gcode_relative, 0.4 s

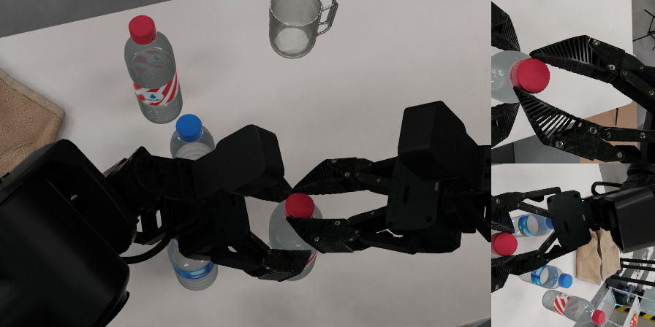R 363 -107 203, 39 69 -62, 87 -49 0, 30. L 362 -114 133, -6 -70 -71, -100 8 0, 60. Camera 154 7 824, 40 -11 -91, -26 -96 0

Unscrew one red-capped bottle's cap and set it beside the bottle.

T1 G91 G1 X-0.5 Y0.7 Z0.5 A0.3 B-0.5 C16.9 S19.3
T2 G91 G1 X-1.6 Y-0.1 Z-0.8 A0.0 B0.0 C0.0 S51.6
